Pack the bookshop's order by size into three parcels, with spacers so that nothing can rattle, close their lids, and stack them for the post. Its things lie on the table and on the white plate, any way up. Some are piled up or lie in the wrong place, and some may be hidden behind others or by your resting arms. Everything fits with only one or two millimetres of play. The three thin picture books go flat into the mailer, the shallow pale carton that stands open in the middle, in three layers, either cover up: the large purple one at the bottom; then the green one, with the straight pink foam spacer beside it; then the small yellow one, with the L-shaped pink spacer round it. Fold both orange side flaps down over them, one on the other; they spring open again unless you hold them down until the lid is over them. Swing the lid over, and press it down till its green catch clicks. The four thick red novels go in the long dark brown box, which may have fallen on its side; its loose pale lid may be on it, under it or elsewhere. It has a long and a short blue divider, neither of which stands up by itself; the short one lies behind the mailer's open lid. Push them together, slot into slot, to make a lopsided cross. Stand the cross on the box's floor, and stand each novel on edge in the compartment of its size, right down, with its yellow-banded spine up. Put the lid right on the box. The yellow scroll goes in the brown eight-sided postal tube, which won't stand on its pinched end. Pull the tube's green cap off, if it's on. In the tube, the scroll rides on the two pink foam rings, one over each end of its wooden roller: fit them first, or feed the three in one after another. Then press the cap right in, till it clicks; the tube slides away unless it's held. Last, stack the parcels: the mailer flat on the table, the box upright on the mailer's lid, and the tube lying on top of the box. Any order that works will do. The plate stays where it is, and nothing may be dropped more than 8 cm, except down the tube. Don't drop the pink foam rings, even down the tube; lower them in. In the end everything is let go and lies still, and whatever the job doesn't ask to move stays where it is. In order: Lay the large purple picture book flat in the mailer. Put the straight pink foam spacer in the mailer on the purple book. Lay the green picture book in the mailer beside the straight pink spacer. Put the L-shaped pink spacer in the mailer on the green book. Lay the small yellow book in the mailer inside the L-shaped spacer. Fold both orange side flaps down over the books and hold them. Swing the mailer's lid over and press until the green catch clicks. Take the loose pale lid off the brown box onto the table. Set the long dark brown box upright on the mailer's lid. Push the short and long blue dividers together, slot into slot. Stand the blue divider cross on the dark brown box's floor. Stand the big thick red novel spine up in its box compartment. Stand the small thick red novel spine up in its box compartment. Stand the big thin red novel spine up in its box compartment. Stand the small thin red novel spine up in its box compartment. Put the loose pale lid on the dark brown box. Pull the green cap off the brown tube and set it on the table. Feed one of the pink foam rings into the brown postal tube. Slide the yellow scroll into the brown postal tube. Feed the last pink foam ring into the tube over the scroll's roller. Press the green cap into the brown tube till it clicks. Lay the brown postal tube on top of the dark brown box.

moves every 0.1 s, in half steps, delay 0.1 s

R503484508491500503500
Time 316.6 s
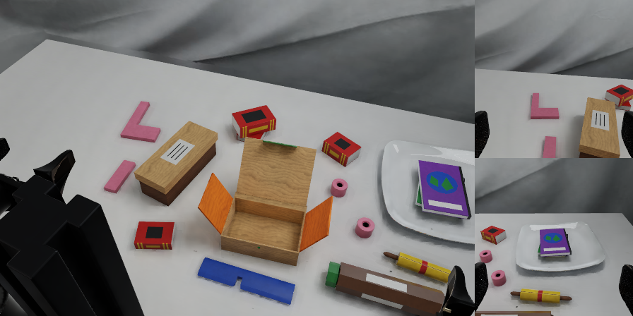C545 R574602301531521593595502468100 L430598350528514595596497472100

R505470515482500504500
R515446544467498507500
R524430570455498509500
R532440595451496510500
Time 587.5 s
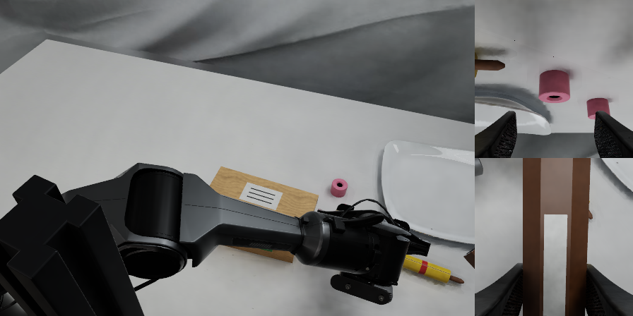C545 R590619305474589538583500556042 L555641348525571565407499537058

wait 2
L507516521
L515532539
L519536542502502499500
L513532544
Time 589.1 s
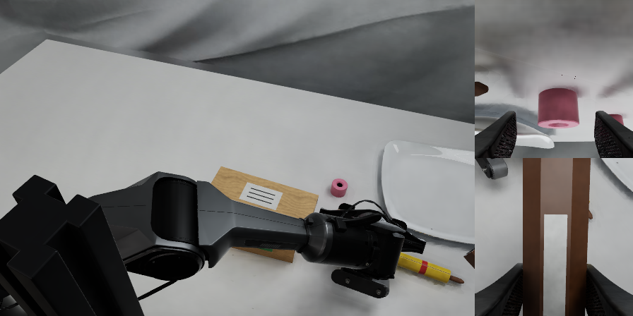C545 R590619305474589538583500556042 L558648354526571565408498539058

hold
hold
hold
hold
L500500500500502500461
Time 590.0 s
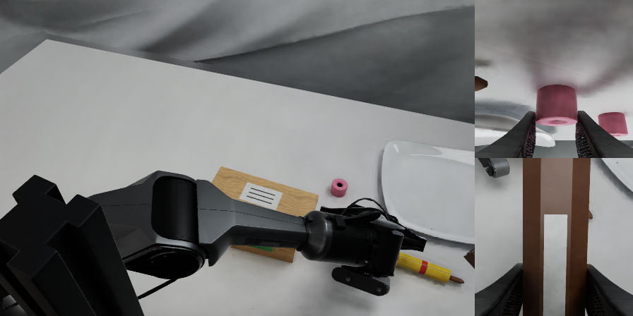C545 R590619305474589538583500556042 L559648354527571565408499539029

L496500499500500500490
hold
hold
hold
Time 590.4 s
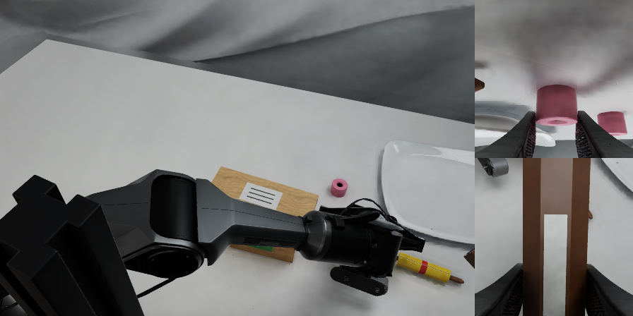C545 R590619305474589538583500556042 L558648354527571565408498540029

hold
L498488501
L497474499498498501490
L513434502493494486490
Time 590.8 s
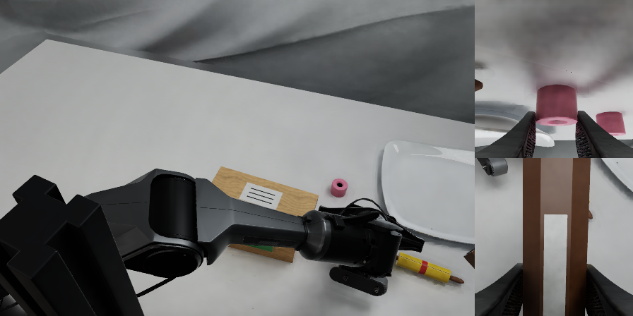C545 R590619305474589538583500556042 L558648354527571565408498540029

L532394506490490470490
L534366507483486457490
L528356507478484453490
L508384497466478457490
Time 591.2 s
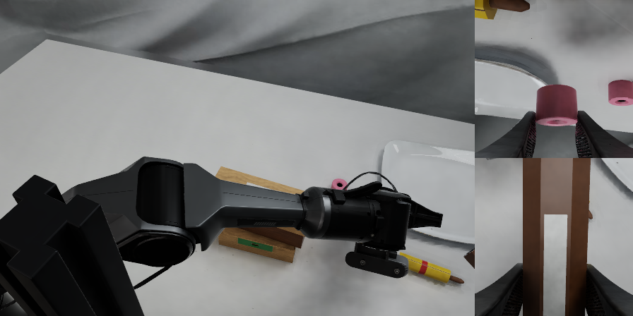C545 R590619305474589538583500556042 L562633355534570562407514535029

L492412488455474460490
L480440477448472465490
L471460470443472469490
L464474462440470472490
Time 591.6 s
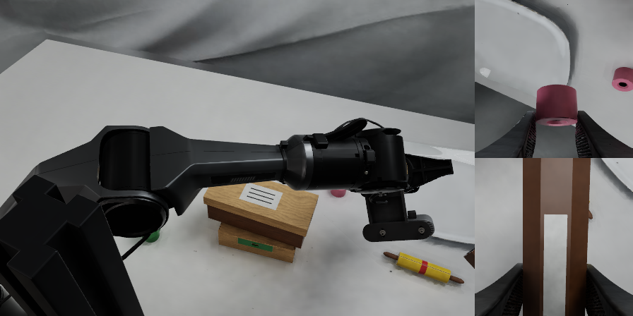C545 R590619305474589538583500556042 L560619354541575552409539515029

L464480457438470474490
L462480452438468474490
L462480450439468476490
R486502503500494500490 L461480448439466476490
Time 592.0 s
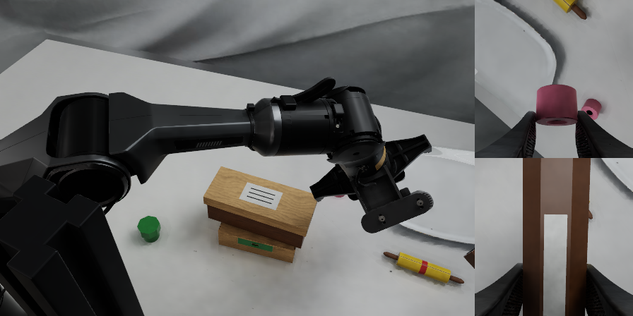C545 R590619305474589538583500556042 L553616348542584533414549484029

R475504506501490497490 L461478448440464478490
R451508510502482499490 L461478448439464481490
R431514513500476500490 L461478448439462483490
R421514516501472497490 L459482447440462485490
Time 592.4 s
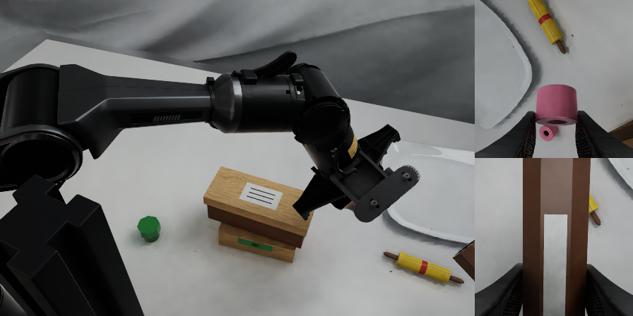C545 R585620306471589536580501560042 L544614341545588514425546452029

R418514520503472497490 L456486445440460486490
R418512520503472497490 L446504447443460494490
R418512520504474499490 L438522447446462502490
R418512520502474499490 L441534457456470507490
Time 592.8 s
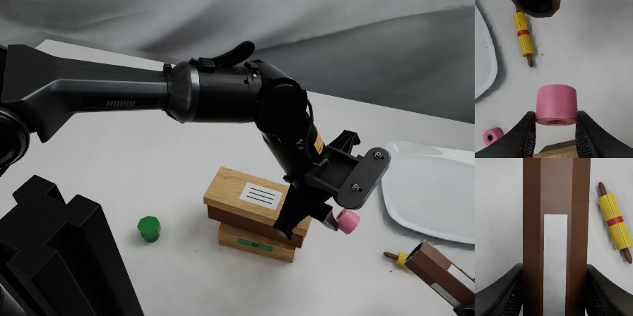C545 R572622309466589530567501574042 L534614332547588496440528425029

R418514520502474499490 L447540463467476509490
R420514519504474499490 L466528476479484507490
R422514518504476501490 L480516484487488505490
R431514515503480501490 L496502493491492499490
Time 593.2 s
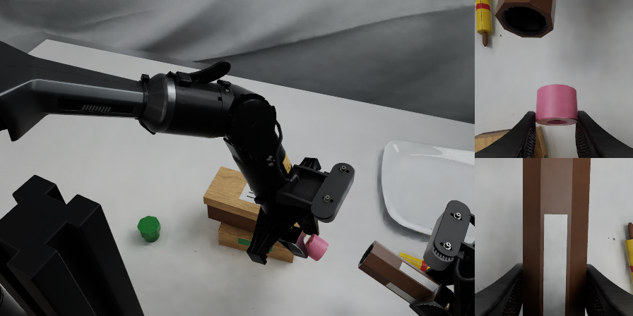C545 R559624312462589525554500584042 L525621327541590487448511415029

R441512514501482502490 L501494497495494498490
R459510510500488500490 L506492500497496497490
R471508508500494500490 L508492499
R485504505 L508492499
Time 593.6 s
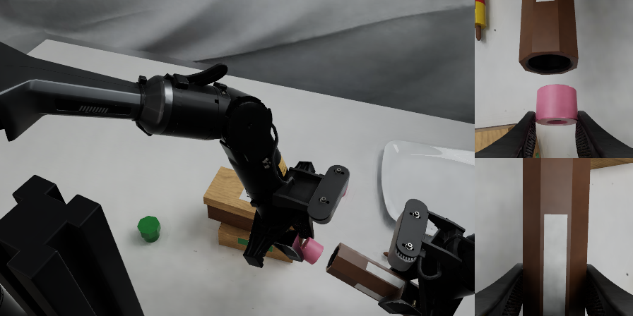C545 R550626313459589520544500590042 L523622326540590485450509414029

R491504505 L508492499
R495502504 L506492500
R497502503 L506492500
R496502501 L506494500
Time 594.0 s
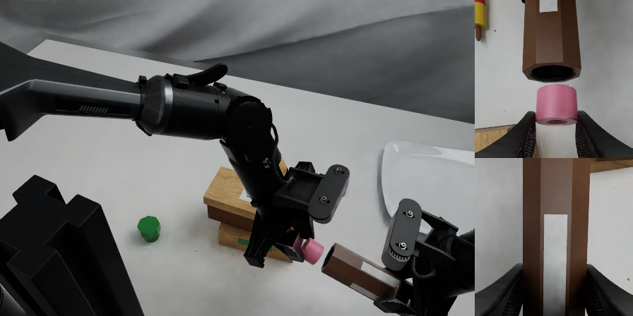C545 R549626313459589520544500590042 L524622326541590485450508414029

R497502503 L504496501
R496502501
hold
hold
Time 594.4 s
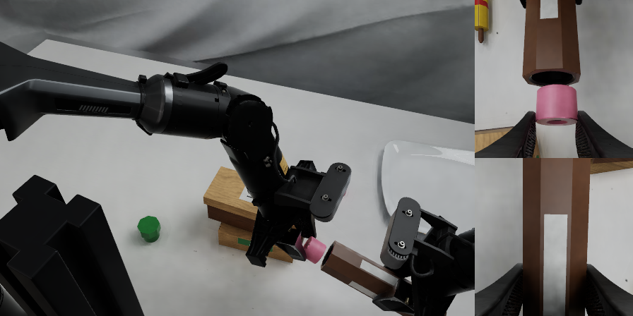C545 R549626314459589521544499590042 L524621326542590485451508413029

hold
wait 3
L507502496499500498490
L514504493497500497490
L514504493
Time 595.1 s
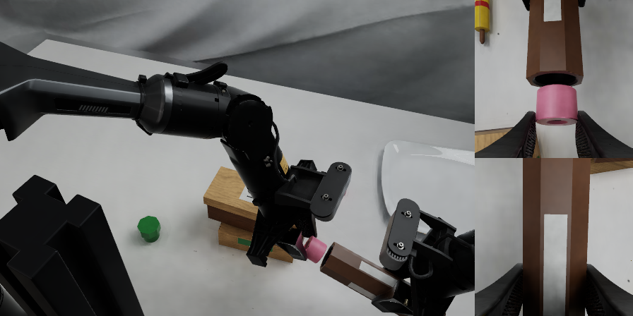C545 R549626314459589521544499590042 L525621326542589485451509413029

L510506492
L506508494
L504508492
L506506492
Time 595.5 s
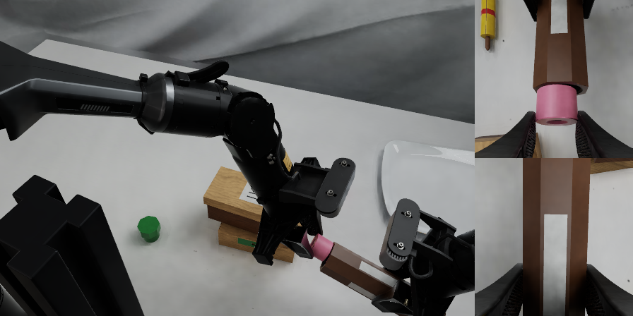C545 R549626314459589521544499590042 L526620326545588485453509412029

L505506490
L504508488
L508510487
L511512483
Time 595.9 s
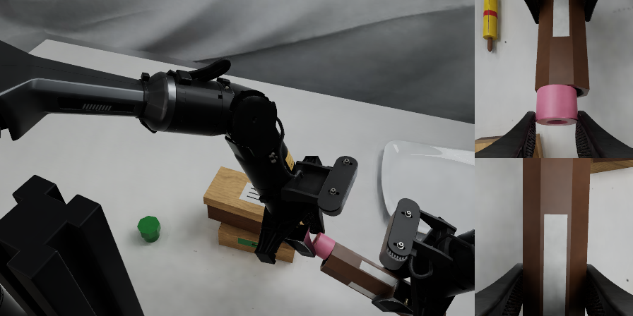C545 R549626314459589521545499589042 L527619326545588485453509412029

L513514483
L517516482
R496498499 L519516481
R494498500 L517514482
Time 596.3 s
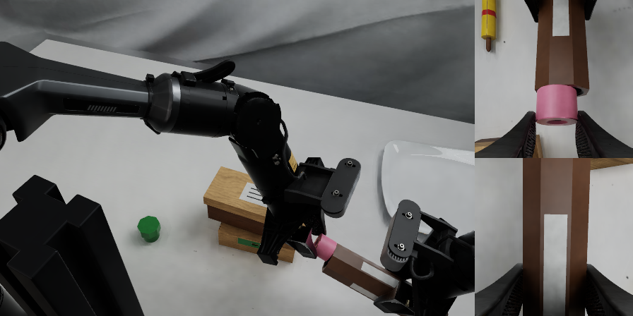C545 R550627314461589521545499589042 L528620326544589485453509412029

R494496502 L515512482
R492496503 L513512483
R494496500 L513512481
R494496500 L513512483
R494496502 L513510483
R494496502 L513510483
R494494502 L513510483
R494494502 L513510483
R494494502 L513510483
R494494502 L513508483
R494494502 L513508483
R492494503 L513510483
R492494503 L513510483
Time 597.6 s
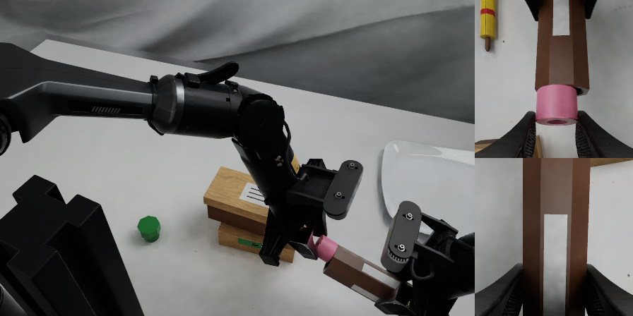C545 R550627313461590520545499589042 L528620326543589485452509412029

R494494502 L511510483
R492494503 L504508488
R492494503 L496506495
R494494502 L496506495
R494494502 L490508497
R496496501 L487508500
R499496503 L486508503
R501498504 L485508505
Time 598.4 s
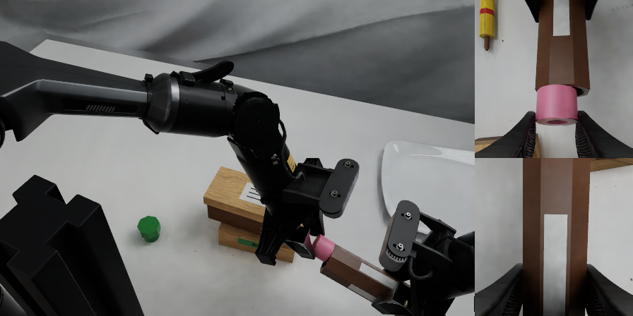C545 R549627313459589520545501589042 L527620326543589485452508412029

R505498502 L481508506
R507500502 L479508507
R509502501 L482506504
R511504501 L486506503
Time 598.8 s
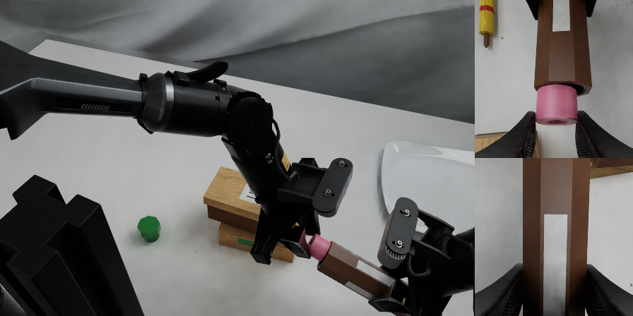C545 R548626314457588520544501590042 L525620326544588484452508412029

R510506499 L489504504
R510506499 L489502504
R508506499 L489504504
R508504497 L489504504
R506504498 L489504504
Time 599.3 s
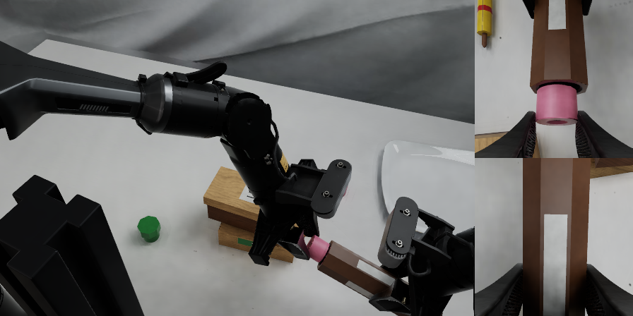C545 R548626314458588520544500590042 L525621326544588484452508413029

R504504499 L492502503
L496500501
hold
hold
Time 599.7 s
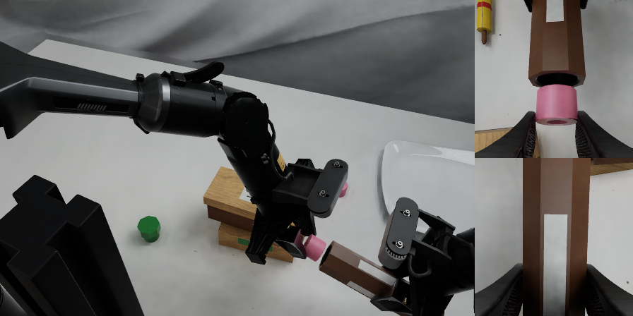C545 R549626314459589521544499590042 L524621327544589484452508413029

hold
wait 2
L497502499499498503490
L499504498498498505490
L506504494
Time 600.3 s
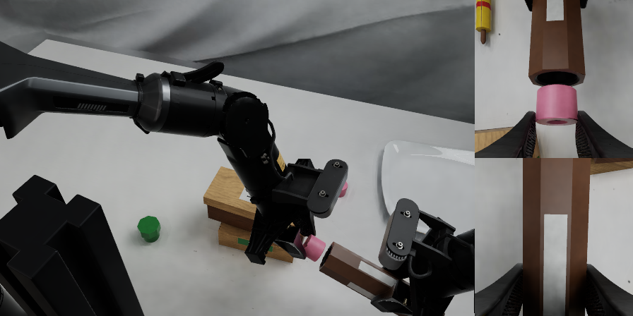C545 R549626314459589521544500590042 L524621327543589484452508413029

L516504490
L516508490
L512510492
L509506490
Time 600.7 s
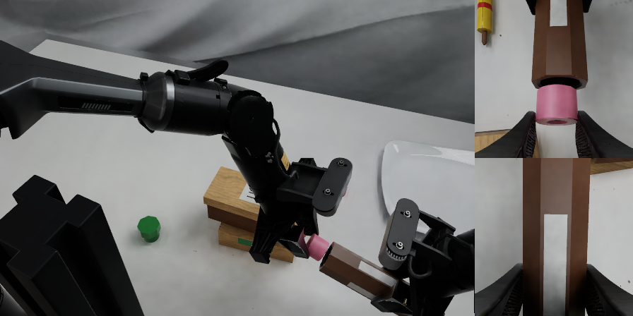C545 R549626314459589521544500590042 L525621326543589484453507412029

L510502492
L510498492
L509498490
L509504490
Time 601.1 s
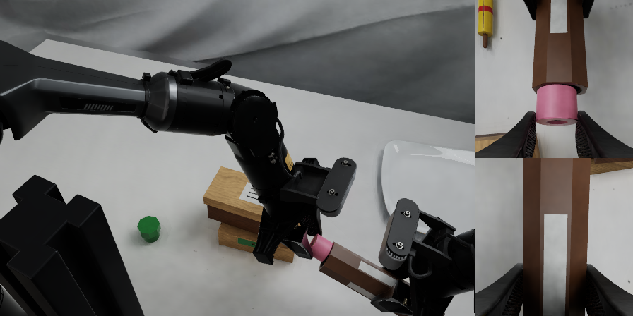C545 R549626314459589521544500590042 L526620326543589484453507412029

L511510490
L513512489
L517514488
R496498501 L518514485
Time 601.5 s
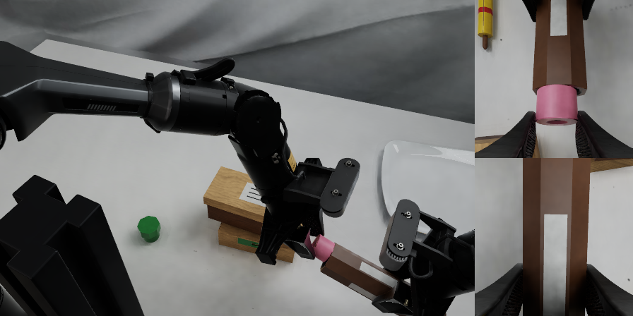C545 R549627314460589521544499590042 L527620326542589484453507412029

R494496500 L522516484
R494496500 L518514485
R494496500 L516512486
R492494503 L516512486
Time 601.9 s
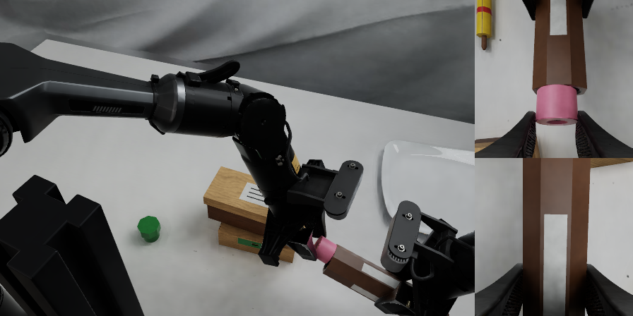C545 R550627314461590521544499590042 L528620326541590484452507412029

R492496501 L516512486
R492496503 L516510486
R494496500 L516512486
R494496502 L514510487
R494496502 L514510487
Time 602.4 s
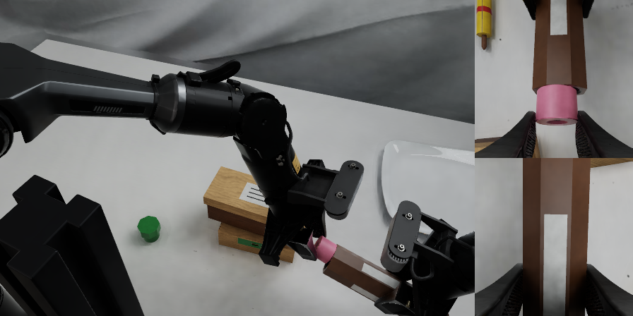C545 R550627314461590521545499589042 L528620326541590484452507412029

R494496502 L514510487
R494496502 L514510487
R494496502 L514510487
R494496502 L514510487
R494496502 L516510486
R494496502 L516510486
R494496502 L506508494
R494496502 L499508498
R494496502 L499508498
R494496502 L494508500
L492506503
L492502503
R508504497 L492498507
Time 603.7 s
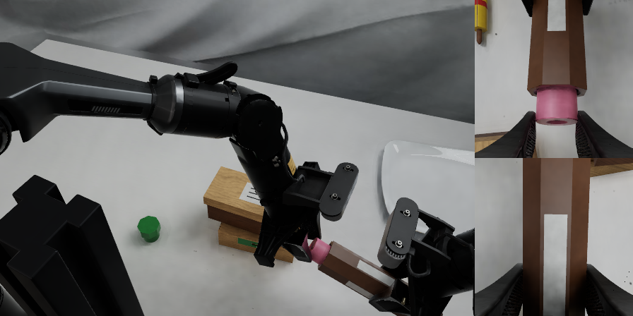C545 R548626314458588521545501589042 L526621326540590484452505412029

R510504499 L489498510
R510504499 L485498511
R511504501 L487498511
R508504499 L493496511
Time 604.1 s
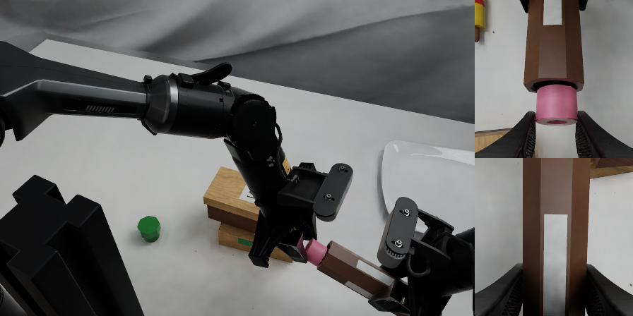C545 R548626314458588520545501590042 L524622326540590483452505413029

R508504499 L496496508
R508504499 L498494507
R506504500 L498494507
R504502501 L500494506
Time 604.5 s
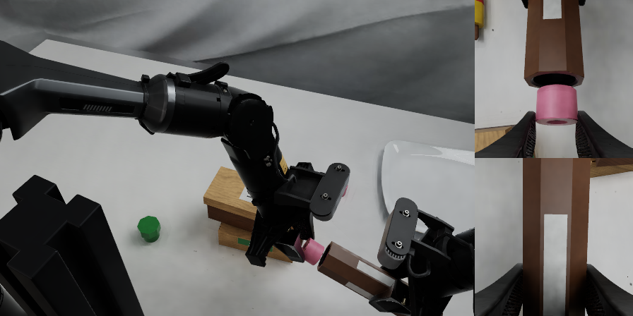C545 R548626314458589520544500590042 L524622326540590483452505413029

R504502501 L500496506
L499498504
hold
hold
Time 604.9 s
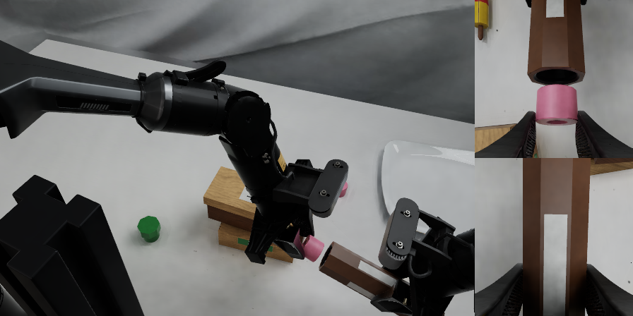C545 R549626314459589521544500590042 L524621327541590484452506412029

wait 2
L502500495
L504500492498502501490
L509502490
L516502486
L517502488
L513506489
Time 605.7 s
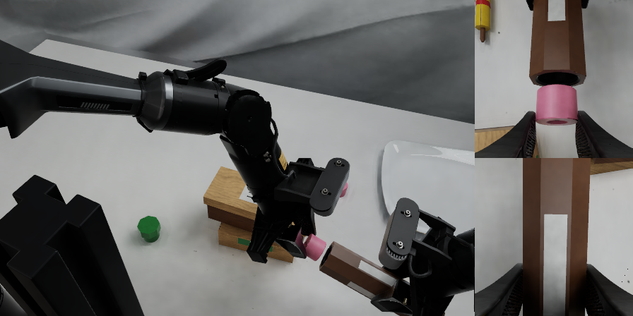C545 R549626314459589521544500590042 L525621327542589483452506412029

L509504489
L509500489
L509498490
L509498489
